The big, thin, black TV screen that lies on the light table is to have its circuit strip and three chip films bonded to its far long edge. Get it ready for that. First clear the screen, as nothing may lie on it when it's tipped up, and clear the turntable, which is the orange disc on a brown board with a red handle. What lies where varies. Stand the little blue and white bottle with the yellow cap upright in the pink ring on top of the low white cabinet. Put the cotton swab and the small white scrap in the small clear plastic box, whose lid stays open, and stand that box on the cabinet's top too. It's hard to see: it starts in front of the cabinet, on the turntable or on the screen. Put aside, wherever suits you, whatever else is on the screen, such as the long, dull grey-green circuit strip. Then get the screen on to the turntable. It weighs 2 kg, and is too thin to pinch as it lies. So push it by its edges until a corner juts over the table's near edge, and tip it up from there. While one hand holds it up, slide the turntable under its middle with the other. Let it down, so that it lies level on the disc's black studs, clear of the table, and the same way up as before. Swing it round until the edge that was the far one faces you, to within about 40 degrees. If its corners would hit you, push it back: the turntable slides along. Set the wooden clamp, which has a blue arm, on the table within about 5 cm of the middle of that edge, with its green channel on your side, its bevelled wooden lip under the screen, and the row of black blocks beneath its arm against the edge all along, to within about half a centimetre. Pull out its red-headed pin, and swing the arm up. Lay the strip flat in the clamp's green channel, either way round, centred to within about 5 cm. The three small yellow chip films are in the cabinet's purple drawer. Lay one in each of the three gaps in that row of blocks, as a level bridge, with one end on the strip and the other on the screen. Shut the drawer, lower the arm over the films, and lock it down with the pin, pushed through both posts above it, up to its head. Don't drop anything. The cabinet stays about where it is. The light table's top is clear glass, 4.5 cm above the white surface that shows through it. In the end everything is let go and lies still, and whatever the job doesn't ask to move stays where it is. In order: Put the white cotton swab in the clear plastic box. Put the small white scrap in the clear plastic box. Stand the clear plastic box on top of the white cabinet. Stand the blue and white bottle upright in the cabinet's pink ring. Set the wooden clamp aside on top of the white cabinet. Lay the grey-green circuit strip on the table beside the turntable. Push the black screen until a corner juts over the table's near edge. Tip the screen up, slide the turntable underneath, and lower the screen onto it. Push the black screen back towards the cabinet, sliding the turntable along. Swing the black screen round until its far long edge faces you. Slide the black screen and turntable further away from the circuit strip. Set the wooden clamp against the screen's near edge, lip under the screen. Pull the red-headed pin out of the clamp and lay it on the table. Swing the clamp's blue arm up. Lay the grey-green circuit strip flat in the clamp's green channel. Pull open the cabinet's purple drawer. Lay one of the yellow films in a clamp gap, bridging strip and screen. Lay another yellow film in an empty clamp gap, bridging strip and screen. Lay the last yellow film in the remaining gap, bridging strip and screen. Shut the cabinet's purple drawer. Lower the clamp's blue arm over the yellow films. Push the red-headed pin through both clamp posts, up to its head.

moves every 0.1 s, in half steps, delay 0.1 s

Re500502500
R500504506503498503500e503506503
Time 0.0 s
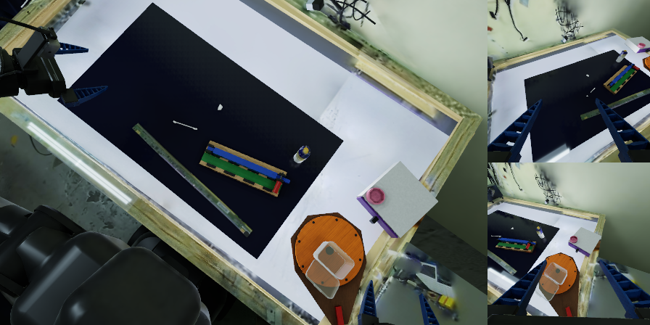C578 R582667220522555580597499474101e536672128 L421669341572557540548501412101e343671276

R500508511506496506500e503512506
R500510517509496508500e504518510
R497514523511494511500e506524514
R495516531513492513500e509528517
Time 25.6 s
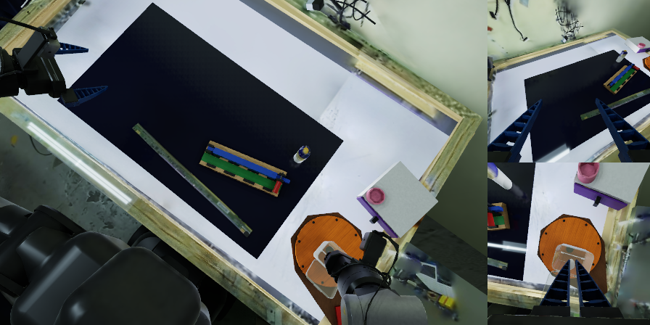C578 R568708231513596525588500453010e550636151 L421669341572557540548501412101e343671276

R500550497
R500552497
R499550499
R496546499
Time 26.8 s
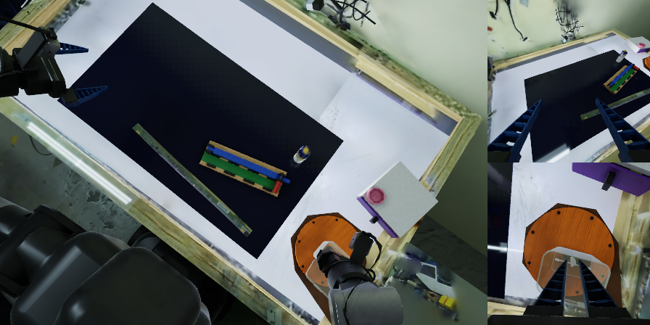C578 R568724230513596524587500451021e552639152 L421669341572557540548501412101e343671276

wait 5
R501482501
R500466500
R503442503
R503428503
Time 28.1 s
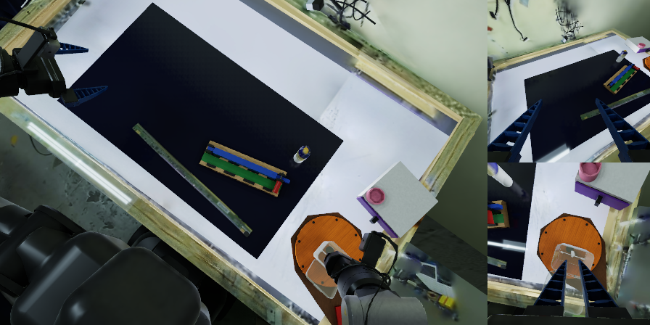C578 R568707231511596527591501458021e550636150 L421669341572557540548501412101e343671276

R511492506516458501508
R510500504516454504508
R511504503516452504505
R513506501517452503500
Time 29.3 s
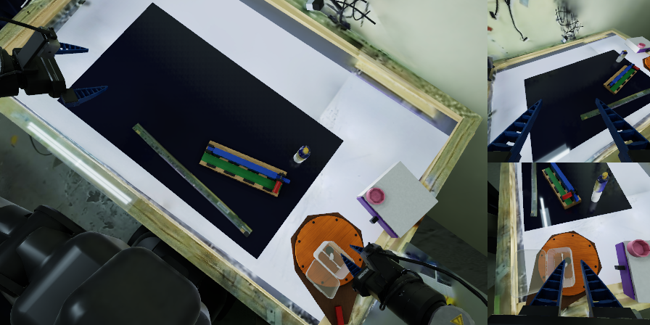C578 R571705236460580545575501566029e554641157 L421669341572557540548501412101e343671276

R503504500504488501500
R501502501
hold
hold
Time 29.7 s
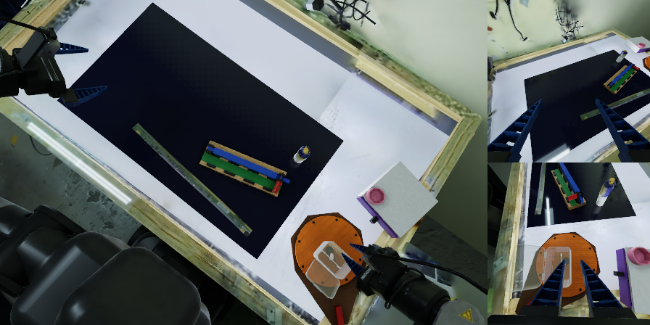C578 R572706236456579544570499571029e556643160 L421669341572557540548501412101e343671276

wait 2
R500516497499504501500
R501530496499508501500
R501542493499506501500
R500548492
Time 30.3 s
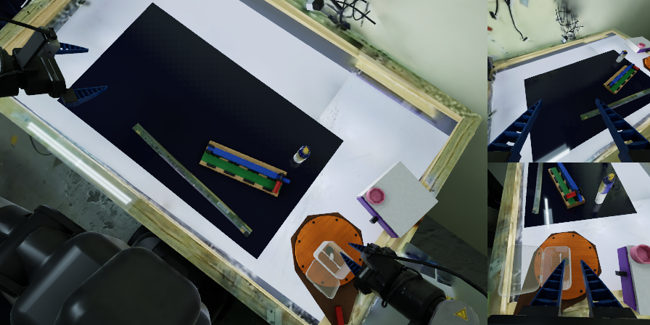C578 R572709237457578545572500569029e556643160 L421669341572557540548501412101e343671276

R499546496
R497542497
R499532499
R500526497
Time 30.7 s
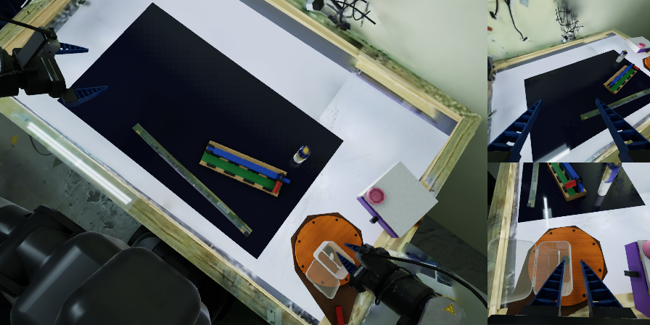C578 R572717236457578545572500569029e556645160 L421669341572557540548501412101e343671276

R500514497
R500506497
hold
hold
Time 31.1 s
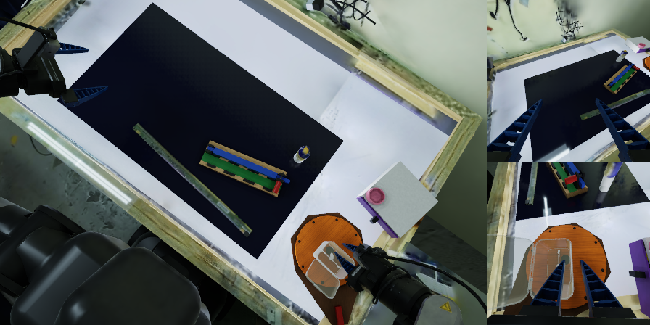C578 R572720236457578545572500569029e556646161 L421669341572557540548501412101e343671276

R500502500500502500470
R500500500500502500470
R500500497499500499484
hold
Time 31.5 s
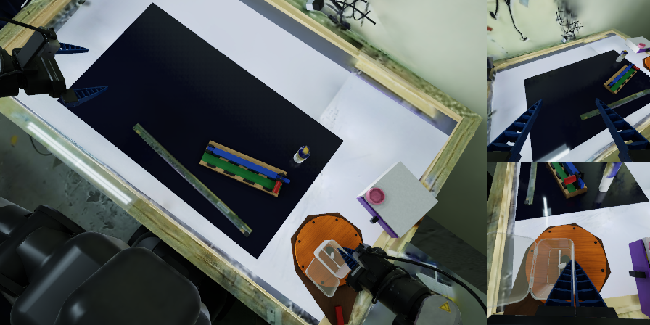C578 R572720236457578545573500568002e556646160 L421669341572557540548501412101e343671276

hold
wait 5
R503480500
R503460500500502500498
R514450517503516500498
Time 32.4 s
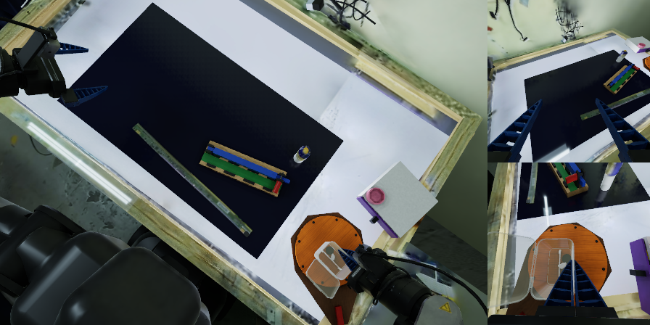C578 R572718235458579544573501568002e556645160 L421669341572557540548501412101e343671276

R523454525503530500499
R530464532503538500499
R534472534503544500498
R536476535501544499499
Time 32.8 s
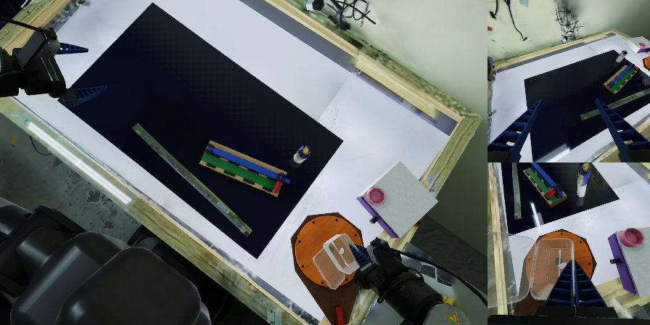C578 R578711240469579553587501549002e554642157 L421669341572557540548501412101e343671276

R534476534501544499499
R536474538504544499498
R536476538504544499499
R537478539501544499499
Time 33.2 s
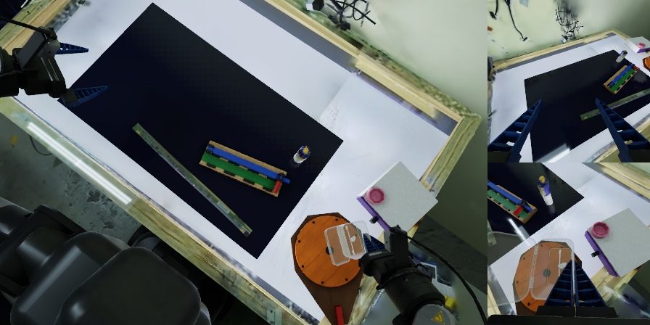C578 R586707246490579560599501516002e553640154 L421669341572557540548501412101e343671276

R538478541501544499499
R540482548503542500498
R543486551503542500499
R548492553501542499499
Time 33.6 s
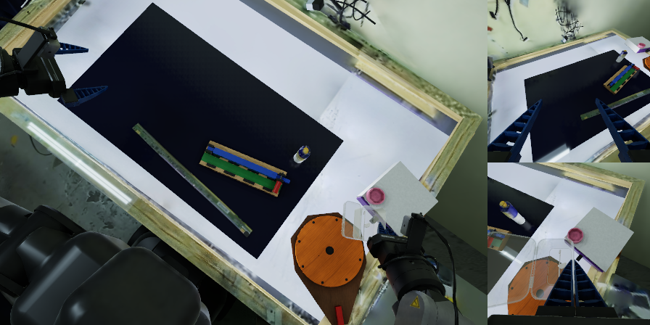C578 R596704253512579560598500481002e554640157 L421669341572557540548501412101e343671276

R551494556501542499499
R551496556503544500499
R550498555500544500499
R551498553500542500499
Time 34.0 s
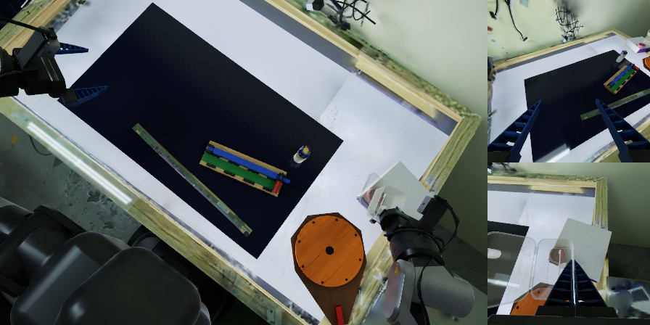C578 R608704263532579553586500448002e557641169 L421669341572557540548501412101e343671276

R551496556501542499499
R550504552500536500499
R546512554500528500499
R538524541500516500499
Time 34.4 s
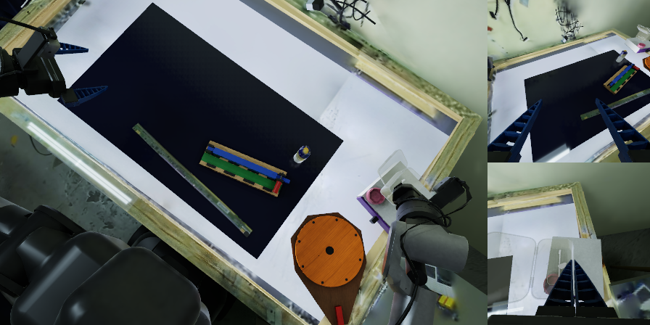C578 R619704273546579541567500426002e558644186 L421669341572557540548501412101e343671276

R528534531
R516536515
R504530507
R499520504
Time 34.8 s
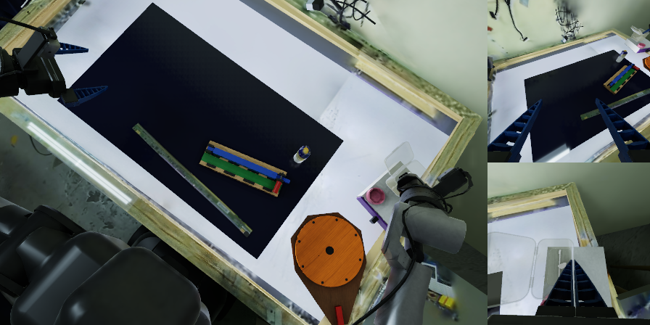C578 R625710278548578539564499423002e557648196 L421669341572557540548501412101e343671276

R497516503
R497510503501500501514
R497506503501500501514
R496504501500500503511
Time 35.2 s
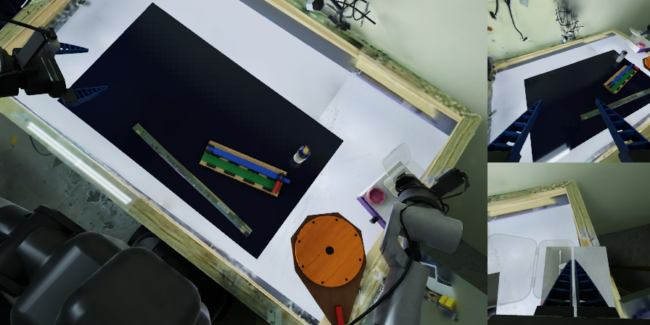C578 R625712278548578539564499423009e557649196 L421669341572557540548501412101e343671276

R496504501
R497502503
R496502504
R496502504
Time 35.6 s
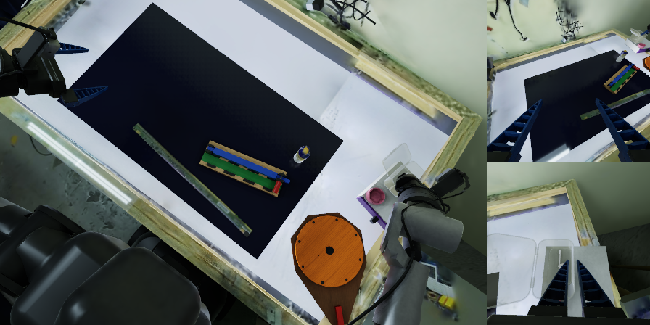C578 R625712278548579539564499423015e557649197 L421669341572557540548501412101e343671276

R494502503
R496502501
R497502503
hold
R496502501
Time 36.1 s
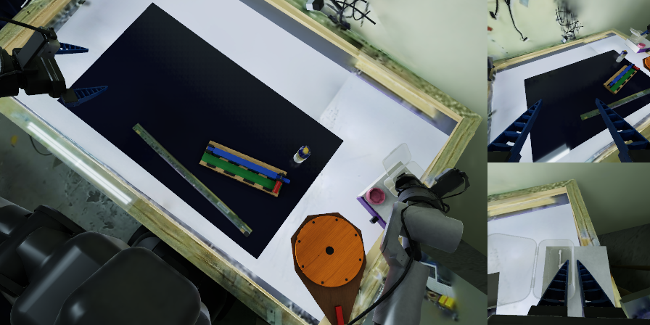C578 R625712278548579539564499423015e557649197 L421669341572557540548501412101e343671276

R494502503
R496502501
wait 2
R489488494
R482474487
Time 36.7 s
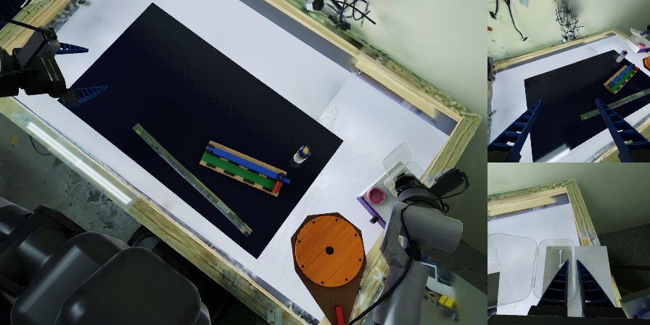C578 R624712278547579539564500423015e557649196 L421669341572557540548501412101e343671276

R474452480
R467442476
R463436475
R462436476
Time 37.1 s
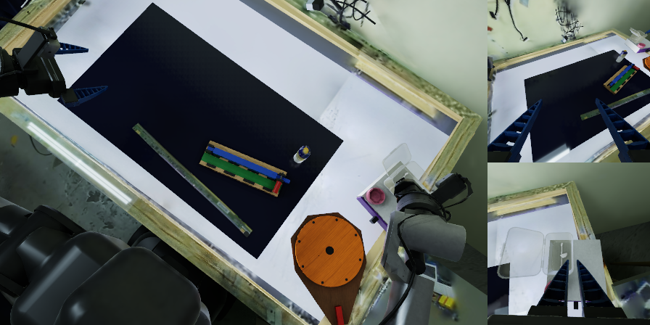C578 R619704273547579539564500423015e558643188 L421669341572557540548501412101e343671276

R441458497501486499500
R419480519500476500500
R401500532499468501540
R396504537499466501540
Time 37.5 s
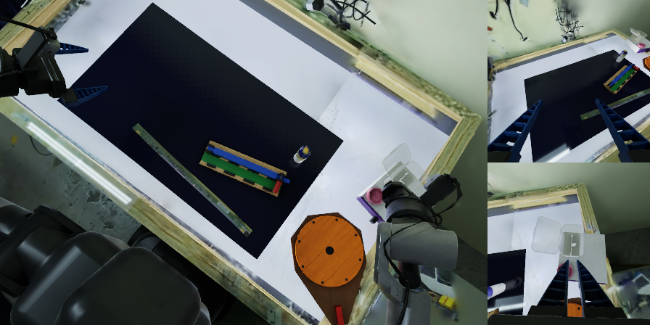C578 R606697273543579543572499431022e557639182 L421669341572557540548501412101e343671276

R394508539499466501540
R394506539500464503532
R394506539500464503520
R396508537499466501508
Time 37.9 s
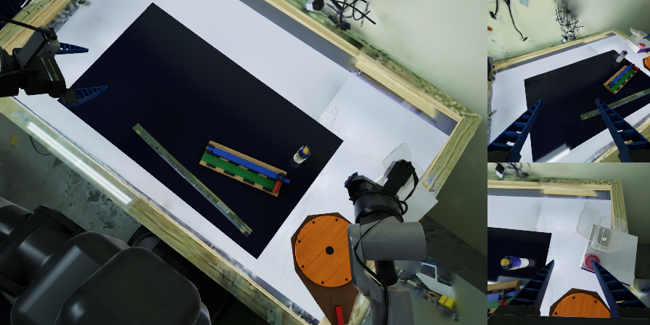C578 R585699280530580551587499450075e557639181 L421669341572557540548501412101e343671276

R391510539499466501500
R390508540499464501500
R398506537499466501500
R405506536499470501500
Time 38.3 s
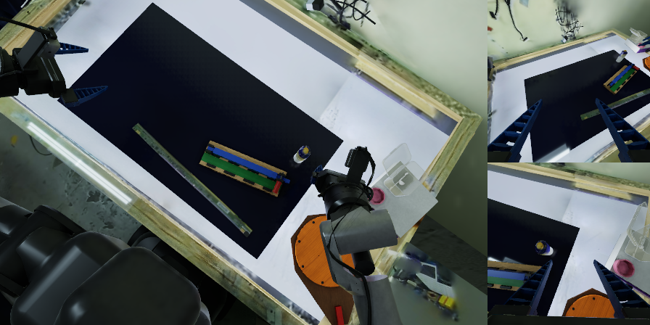C578 R564701288516581556596499473079e557639184 L421669341572557540548501412101e343671276

R425504527500476503500
R442502522500482503500
R472502511500492500500
R487500504
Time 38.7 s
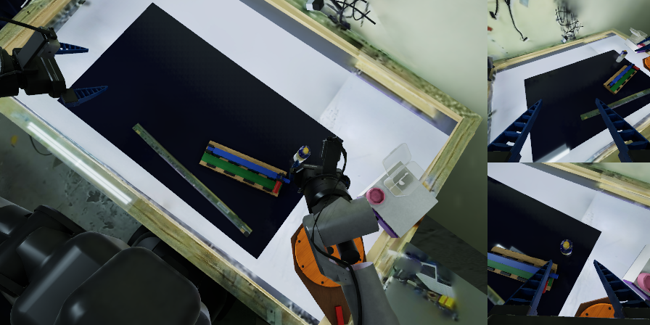C578 R551702292507582557599500487079e557640189 L421669341572557540548501412101e343671276

R496498501
hold
hold
hold
R494516511500500500485
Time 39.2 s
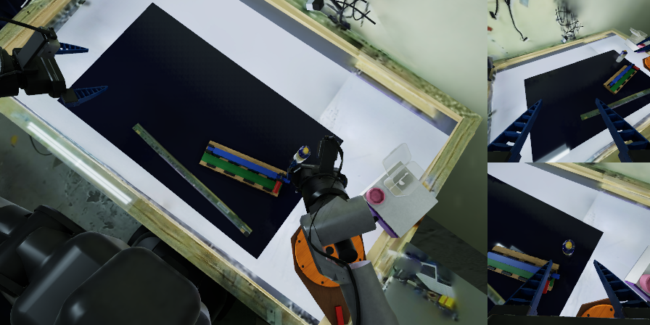C578 R550702292507582557599500488079e557640190 L421669341572557540548501412101e343671276

R490532521501500501485
R490548527499498501491
R496554527
R499550527
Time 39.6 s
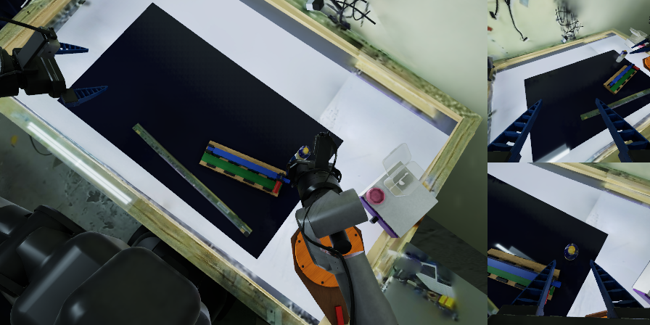C578 R549708297507581558599500489065e556642194 L421669341572557540548501412101e343671276

R500548525
R503542525
R503540523
R503530517
